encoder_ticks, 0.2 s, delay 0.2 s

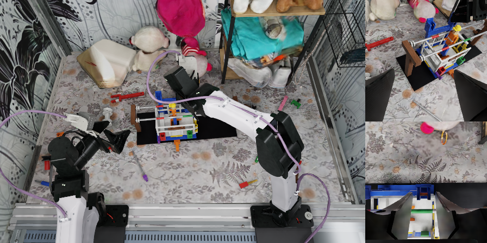R joints 45 112 93 -27 31 27, 408 5 163, 79 7 -61, 9 -100 1, 34. L joints 10 26 18 1 41 -9, 242 233 211, 86 -50 -9, -47 -86 21, 89. Camera -157 -10 963, 49 3 -87, 1 -100 -3
2560,3325,3111,1745,2398,2361,34,2163,2343,2251,2059,2514,1945,89

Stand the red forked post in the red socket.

2561,3316,3197,1655,2401,2362,35,2077,2713,2476,1966,2189,1641,83
